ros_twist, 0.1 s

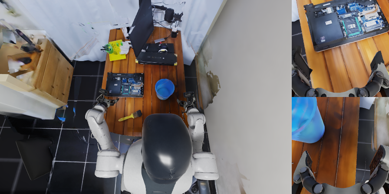R 460 -244 152, 81 12 -57, 13 -99 -3, 121. L 457 347 172, 80 -22 -57, -27 -96 -1, 121. Camera 75 50 1242, 34 2 -94, 3 -100 -1

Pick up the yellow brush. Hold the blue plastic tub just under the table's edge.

right_twist: {linear: {x: 0.026, y: 0.028, z: 0.044}, angular: {x: 0.00, y: 0.00, z: 0.00}}
right_gripper: {position: 0.121}
left_twist: {linear: {x: -0.035, y: -0.035, z: -0.026}, angular: {x: 0.86, y: 0.19, z: -0.73}}
left_gripper: {position: 0.115}
